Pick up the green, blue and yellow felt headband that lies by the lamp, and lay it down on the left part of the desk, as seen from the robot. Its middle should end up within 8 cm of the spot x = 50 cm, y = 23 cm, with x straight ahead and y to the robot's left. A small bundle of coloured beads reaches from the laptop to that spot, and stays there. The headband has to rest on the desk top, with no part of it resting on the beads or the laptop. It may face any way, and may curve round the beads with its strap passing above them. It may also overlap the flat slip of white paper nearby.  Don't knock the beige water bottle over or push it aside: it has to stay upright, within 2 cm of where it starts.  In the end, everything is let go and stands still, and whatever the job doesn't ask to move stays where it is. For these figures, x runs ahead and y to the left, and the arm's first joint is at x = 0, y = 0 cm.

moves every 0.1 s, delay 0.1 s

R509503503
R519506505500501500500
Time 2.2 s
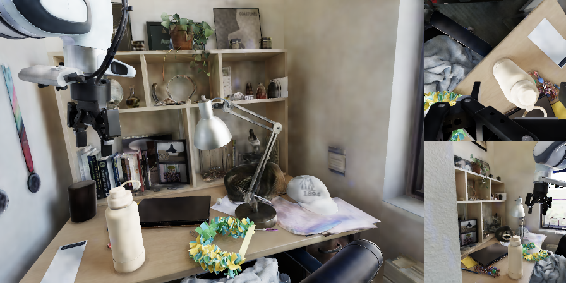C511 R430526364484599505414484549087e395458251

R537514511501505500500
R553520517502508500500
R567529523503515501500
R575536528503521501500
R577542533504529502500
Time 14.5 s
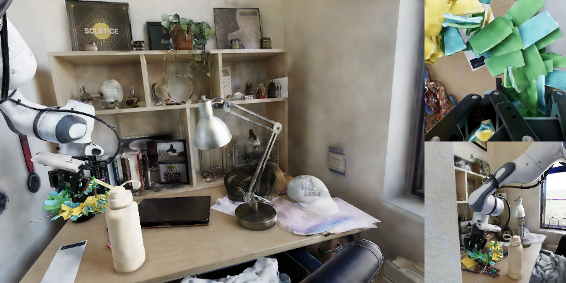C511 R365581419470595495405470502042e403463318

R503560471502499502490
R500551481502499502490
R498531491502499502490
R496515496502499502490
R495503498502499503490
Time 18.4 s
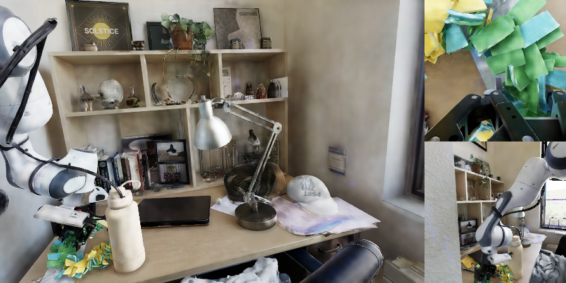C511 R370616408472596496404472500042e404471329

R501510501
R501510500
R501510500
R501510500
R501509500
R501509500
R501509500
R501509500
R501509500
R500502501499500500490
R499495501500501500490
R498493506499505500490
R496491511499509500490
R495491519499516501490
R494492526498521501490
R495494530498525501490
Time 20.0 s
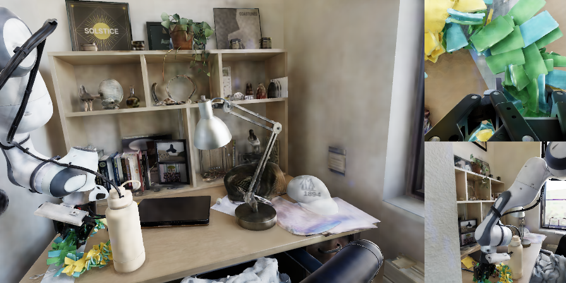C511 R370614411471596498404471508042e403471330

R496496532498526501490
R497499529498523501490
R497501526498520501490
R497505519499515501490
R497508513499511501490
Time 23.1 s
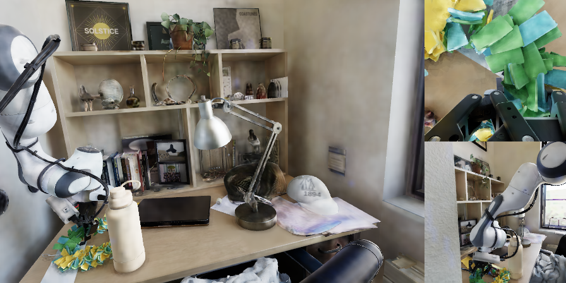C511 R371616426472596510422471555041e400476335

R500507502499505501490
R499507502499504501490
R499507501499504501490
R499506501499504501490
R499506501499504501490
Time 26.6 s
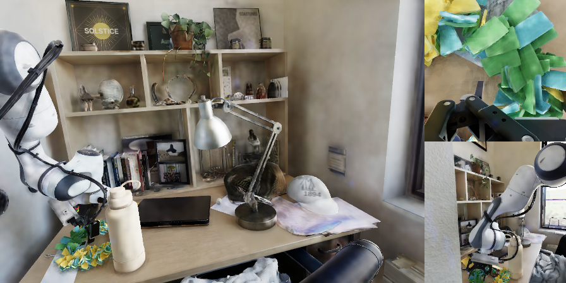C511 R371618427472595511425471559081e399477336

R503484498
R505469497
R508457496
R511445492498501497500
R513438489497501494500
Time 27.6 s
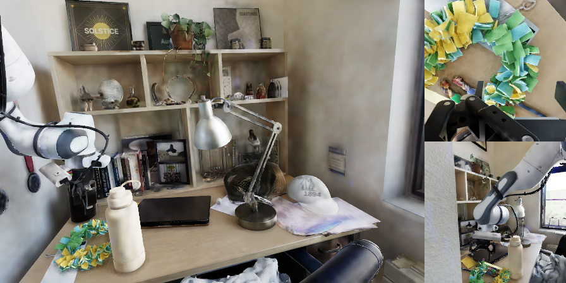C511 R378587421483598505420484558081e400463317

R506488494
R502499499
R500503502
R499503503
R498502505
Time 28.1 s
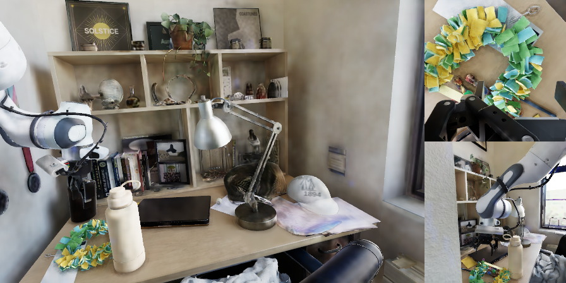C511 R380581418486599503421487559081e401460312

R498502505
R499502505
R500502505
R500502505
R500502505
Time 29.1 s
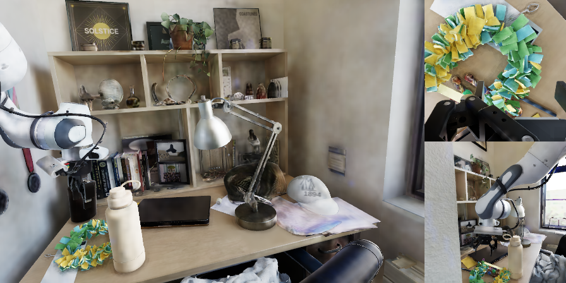C511 R379582419486599504421487560081e400460313

hold
hold
hold
hold
hold
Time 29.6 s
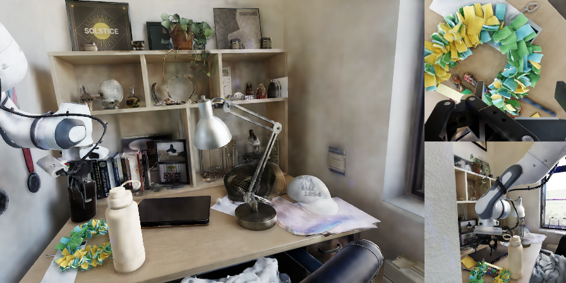C511 R379582419486599504421487560081e400460313

hold
hold
hold
hold
hold
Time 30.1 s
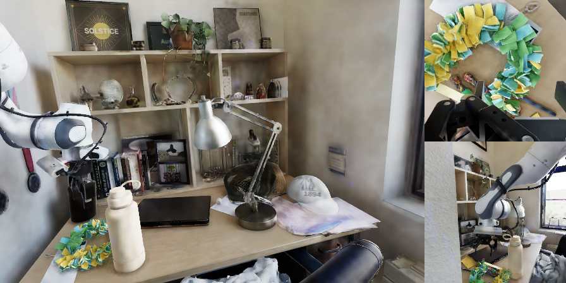C511 R379582419486599504421487560081e400460313

hold
hold
hold
hold
hold
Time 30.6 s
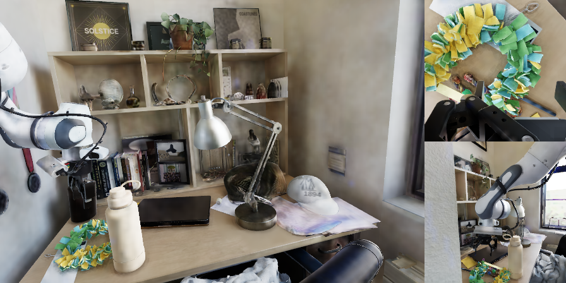C511 R379582419486599504421487560081e400460313

done
